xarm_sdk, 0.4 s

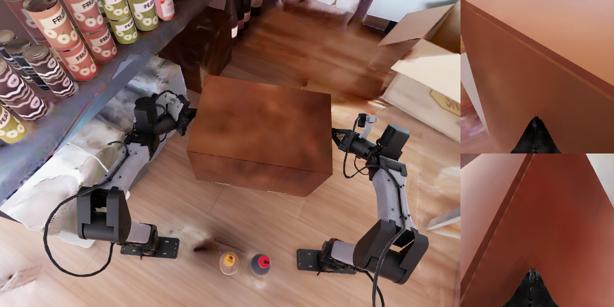R 378 -282 266, 68 66 -31, 35 -67 -66, 0. L 413 179 275, 65 -72 -23, -74 -67 1, 0. Camera -120 29 975, 48 3 -88, 8 -100 1
right.set_servo_cartesian([378.5, -282.4, 265.8, -115.1, -43.5, -28.1])
right.set_gripper_position(0)
left.set_servo_cartesian([412.8, 178.9, 275.3, 178.0, -76.5, -46.1])
left.set_gripper_position(0)

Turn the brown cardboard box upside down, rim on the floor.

right.set_servo_cartesian([400.4, -235.7, 222.7, -108.2, -46.8, -21.9])
left.set_servo_cartesian([427.6, 137.0, 224.3, 187.0, -79.7, -62.2])
